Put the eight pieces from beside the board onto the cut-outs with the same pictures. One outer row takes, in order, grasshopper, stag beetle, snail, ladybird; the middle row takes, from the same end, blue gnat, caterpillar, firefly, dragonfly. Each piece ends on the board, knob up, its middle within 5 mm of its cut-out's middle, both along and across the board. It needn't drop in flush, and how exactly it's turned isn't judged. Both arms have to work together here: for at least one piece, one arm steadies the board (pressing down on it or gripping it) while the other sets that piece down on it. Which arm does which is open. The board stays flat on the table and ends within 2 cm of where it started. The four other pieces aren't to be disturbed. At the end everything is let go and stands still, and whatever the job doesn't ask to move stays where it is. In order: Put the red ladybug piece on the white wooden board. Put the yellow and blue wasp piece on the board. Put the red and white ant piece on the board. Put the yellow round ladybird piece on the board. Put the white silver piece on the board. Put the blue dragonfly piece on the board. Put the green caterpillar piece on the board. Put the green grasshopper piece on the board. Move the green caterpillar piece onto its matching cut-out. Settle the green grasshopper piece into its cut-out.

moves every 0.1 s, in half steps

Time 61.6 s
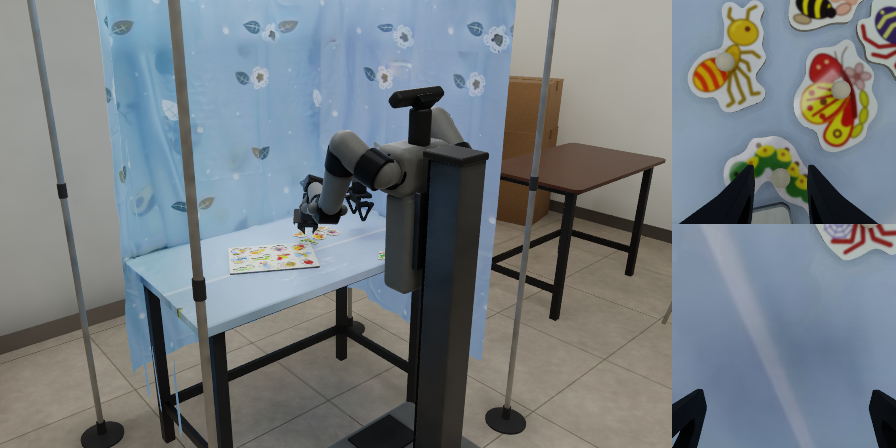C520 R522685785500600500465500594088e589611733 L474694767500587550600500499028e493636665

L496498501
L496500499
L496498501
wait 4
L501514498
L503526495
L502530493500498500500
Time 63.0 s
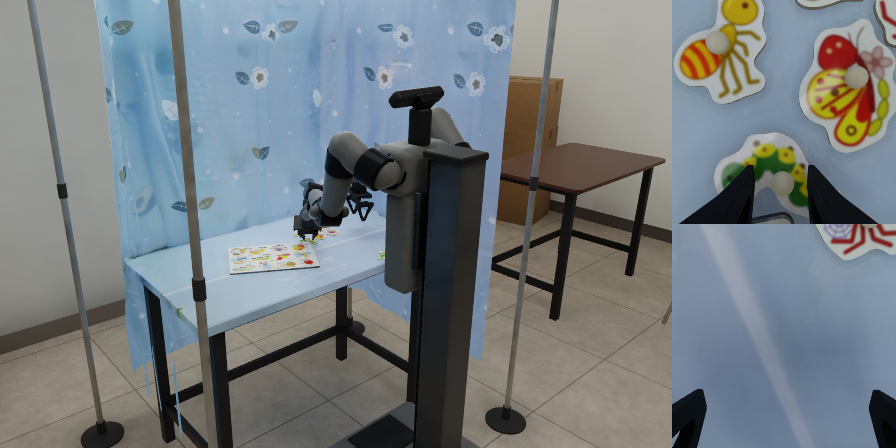C520 R522685785500600500465500594088e589611733 L474700766499587550600501500023e494638664

L500502500499500498479
L499500498500500500490
hold
hold
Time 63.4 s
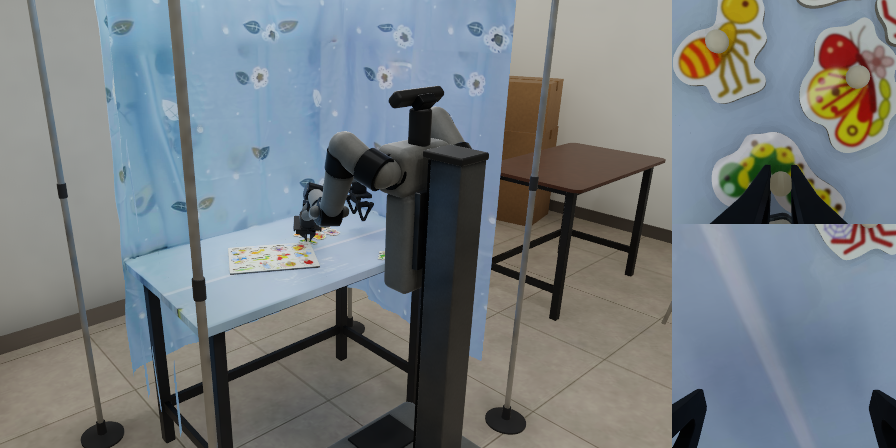C520 R522685785500600500465500594088e589611733 L474701766499587550600501500010e494638664

L501504498
L501494498
L502482499
L502466499
L503460495499502498500
L499460473499516498500
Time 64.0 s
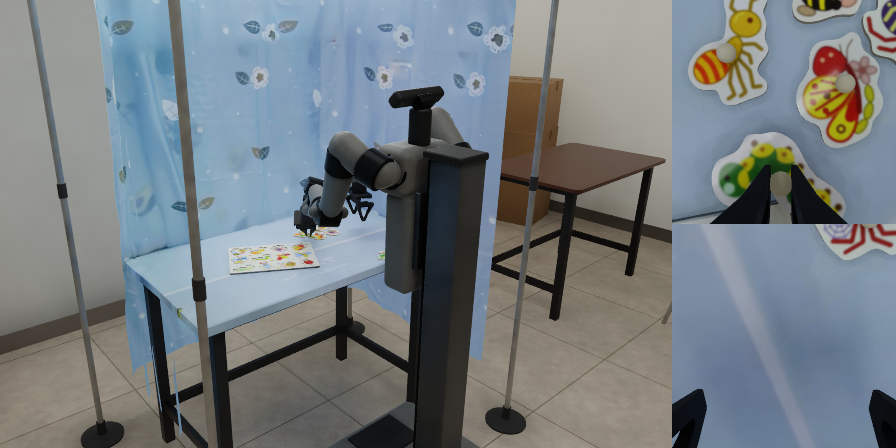C520 R522685785500600500465500594088e589611733 L475694766500586551600501498010e491638661

L497466455499530498500
L487484410498552501500
L478494379496568501500
L469502349497584503500
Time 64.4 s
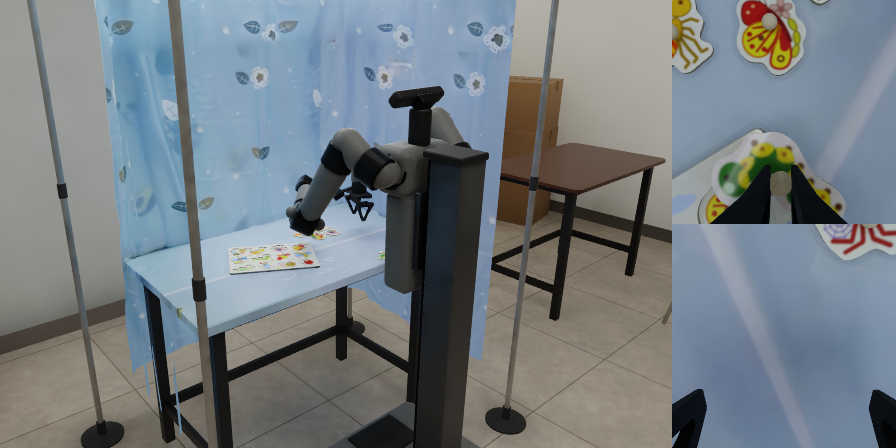C520 R522685785500600500465500594088e589611733 L476689750522585547591500457010e475635644

L463502334497592505500
L466506323495596504500
L471504325495598504500
L475502332497596503500
